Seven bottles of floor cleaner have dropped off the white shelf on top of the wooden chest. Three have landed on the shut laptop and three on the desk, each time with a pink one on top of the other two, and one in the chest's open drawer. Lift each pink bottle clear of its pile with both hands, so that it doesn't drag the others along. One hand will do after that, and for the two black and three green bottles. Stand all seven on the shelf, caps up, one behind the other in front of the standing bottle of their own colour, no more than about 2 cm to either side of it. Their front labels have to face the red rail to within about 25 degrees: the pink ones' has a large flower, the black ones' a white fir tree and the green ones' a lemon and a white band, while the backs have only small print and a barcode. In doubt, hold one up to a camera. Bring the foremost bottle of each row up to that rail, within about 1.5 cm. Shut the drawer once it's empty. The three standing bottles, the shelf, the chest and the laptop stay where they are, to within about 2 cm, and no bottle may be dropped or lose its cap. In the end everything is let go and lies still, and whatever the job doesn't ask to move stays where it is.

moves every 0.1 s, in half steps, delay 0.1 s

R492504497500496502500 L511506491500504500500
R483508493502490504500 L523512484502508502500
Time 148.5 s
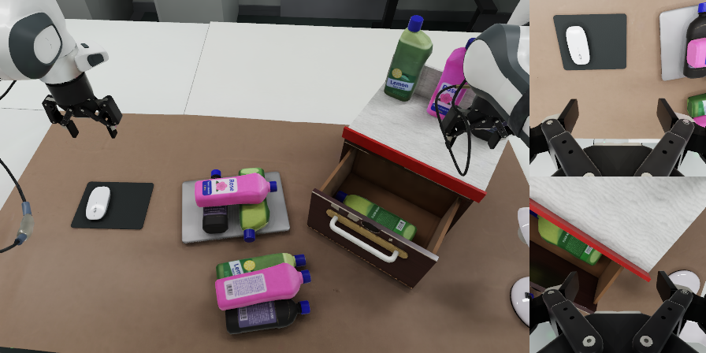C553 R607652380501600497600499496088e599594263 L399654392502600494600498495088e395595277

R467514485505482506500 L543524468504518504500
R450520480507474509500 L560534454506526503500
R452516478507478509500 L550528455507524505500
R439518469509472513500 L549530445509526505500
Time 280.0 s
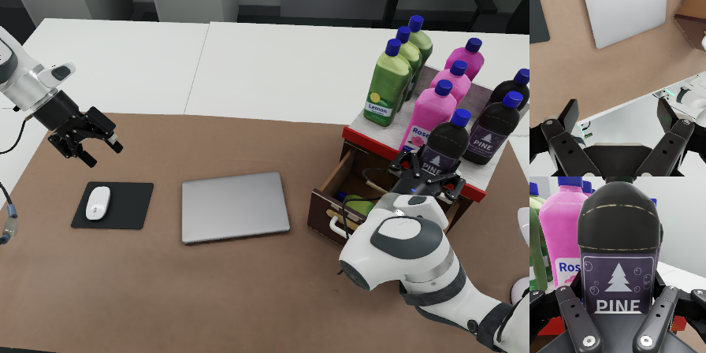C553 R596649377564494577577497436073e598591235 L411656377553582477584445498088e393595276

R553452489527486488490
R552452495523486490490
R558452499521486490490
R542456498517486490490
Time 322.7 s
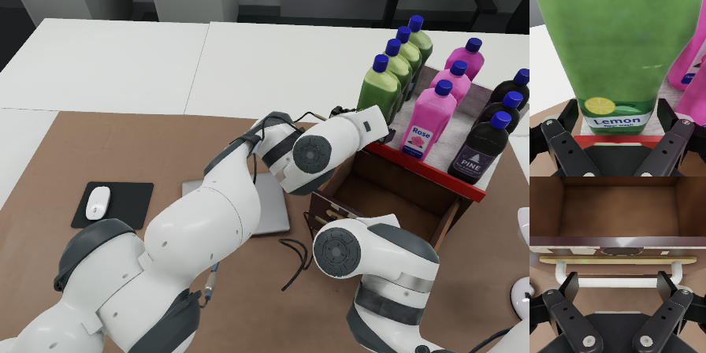C553 R553690349534580549581501442088e599592231 L563662416553545572581499441088e449624292

R502508502 L455518452493498507500
R507514509 L449516446489496513500
R512520517 L442514441484494518500
R512518519 L426514438478492524500
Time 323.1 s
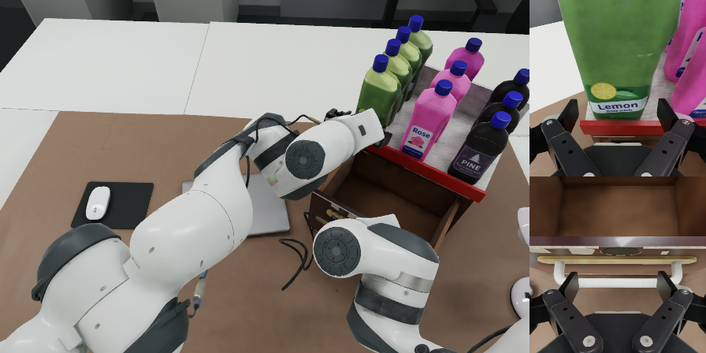C553 R554691349535580548581500441088e599591232 L558659411552546572581500442088e445618287

R510516519 L410516438472492529500
R506510518 L413518444472494529500
R508504521 L405522446472496529500
R510500527 L401526447470500529500
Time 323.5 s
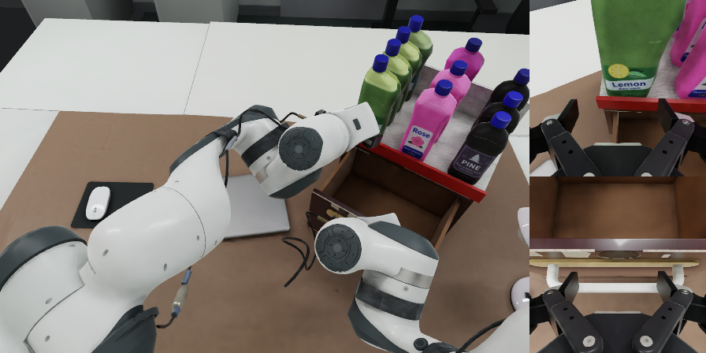C553 R555693350535581547581499441088e599591233 L547656405544558569584501446088e437609282

R515500531 L403530445470504529500
R519500536 L401530445468508525500
R522502540 L401528445468510523500
R524502542 L403528447468510519500
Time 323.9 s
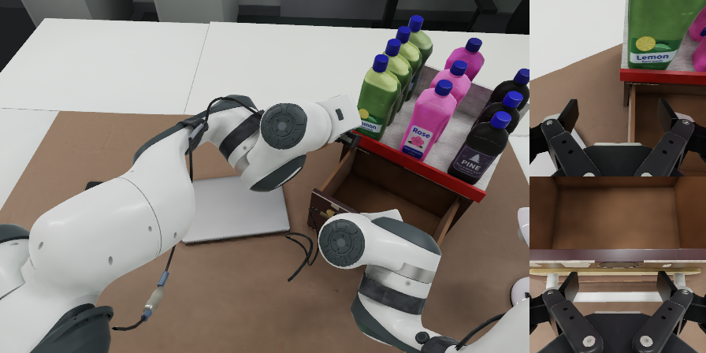C553 R557693353535580548580500440088e599591235 L533655401537570562584503446088e427603280

R531500553 L403526445467514515500
R540500563 L404526442467516513500
R547498570 L409526444467518511500
R549498576 L410522440468522507500
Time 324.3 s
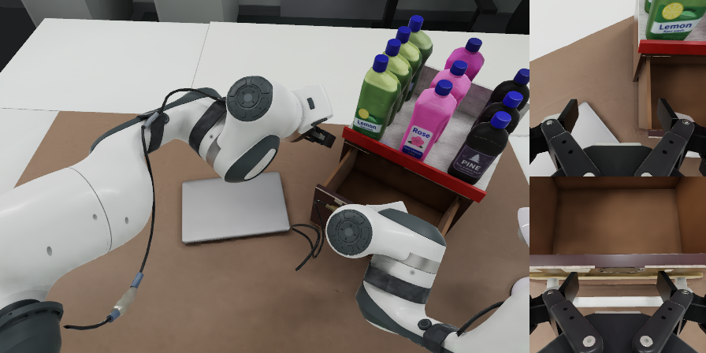C553 R561693359535581548581501441088e598591238 L518656397535579551583500444088e416598278

R551498576 L412520438470526501500
R549498576 L414518436472528499500
R554498582 L411516432473528494500
R556498585 L413514428477530490500
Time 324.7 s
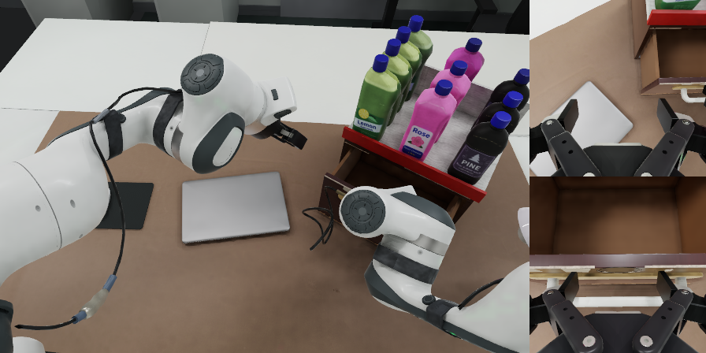C553 R568693368535581548580501441088e597591243 L504656393540583539577492437088e405595275

R549498574 L434512434481526490500
R551498578 L446512439485524491500
R554498582 L459510443487522491500
R544498568 L476510452489520493500
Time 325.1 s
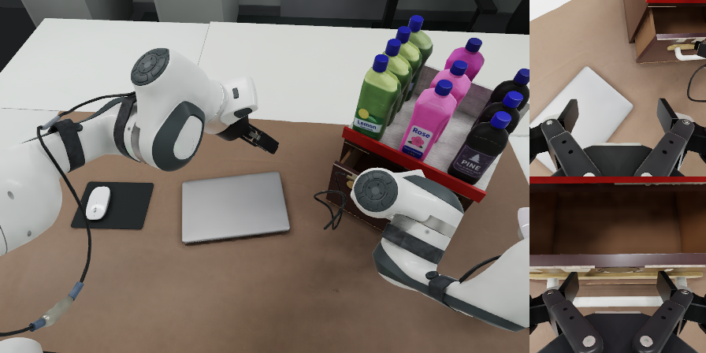C553 R574693377535581548580501440088e596591248 L493655388547583530572484432088e395594271

R544498568 L490512461492516497500
R542498564 L501512468492512499500
R538498561 L509512471494512499500
R535498555 L512510475494510501500
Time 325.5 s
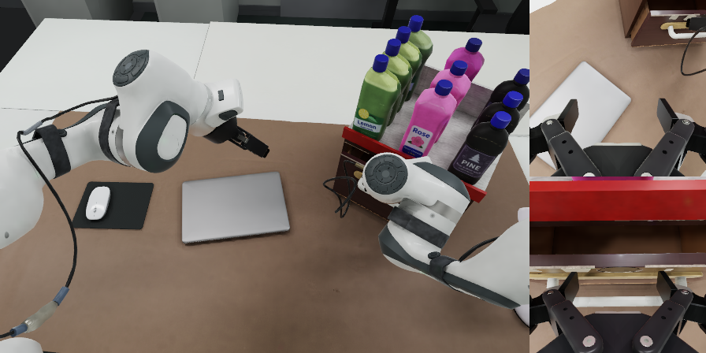C553 R580693385535581548580500440088e595592253 L491655386549582528570482431088e392594270

R526498542 L510510475494510501500
R522498538 L510506479496510500500
R519498532 L507502485498506500500
R519498532 L503500494
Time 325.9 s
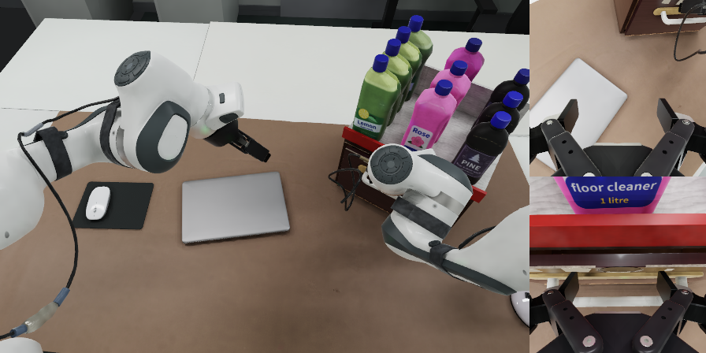C553 R582693389535581547580500440088e595592257 L492657384550583524567481428088e392594270

R521498532
R519498530
R519498530
R519498530
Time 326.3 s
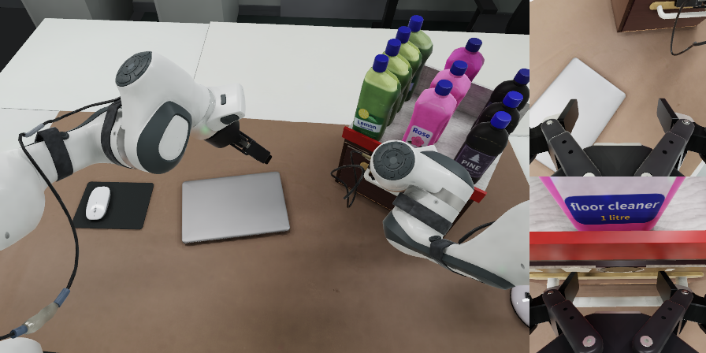C553 R584693391535580548580500440088e595592258 L492657383550583524567481428088e392594270

R516498527
R514498523
R510498519
R512498517
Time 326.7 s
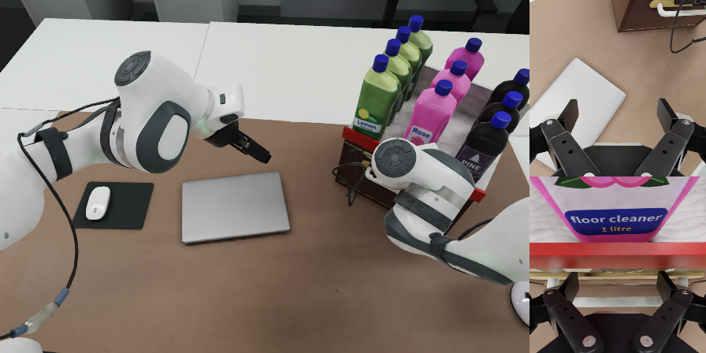C553 R585693392535580548580500441088e595593259 L492656383550583524567481428088e392594270

R512498517
R512498517
R511498515
R500500500500500500500
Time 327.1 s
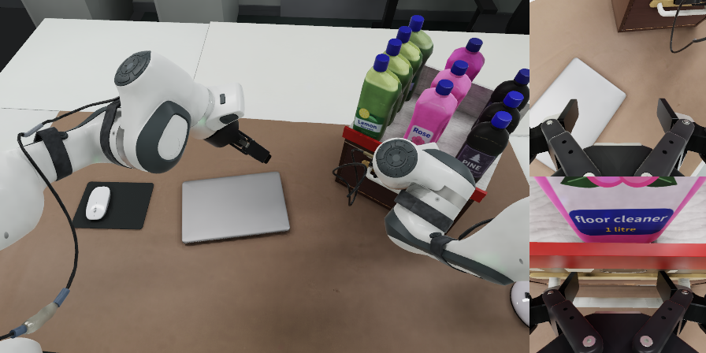C553 R585693393535580548581500442088e595593259 L492656383550583524567481428088e392594270

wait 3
R498498496
R495496492
R491490487
R486484481
R477470466
R465456451
R456436432
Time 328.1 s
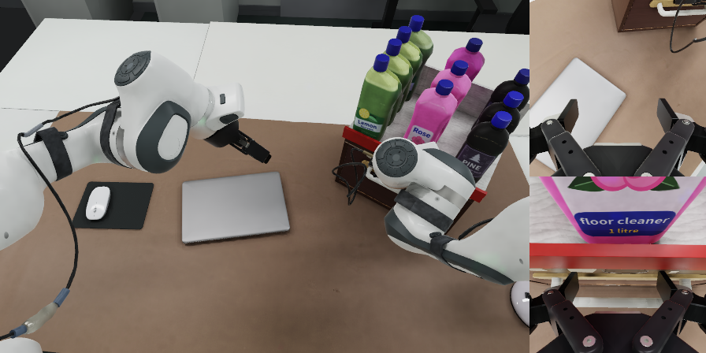C553 R583691393534580549582501442088e595592258 L492656383550583524567481428088e392594270

R448422412
R445412401
R446408392
R455424398494502503500
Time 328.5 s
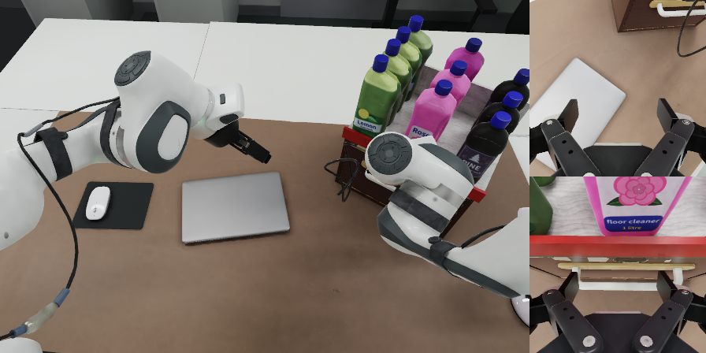C553 R577678387535579551581501442088e596591250 L492656383550583524567481428088e392594270

R463442405494500503500
R477474420492500503500
R486496433492500503500
R491510445490500503500
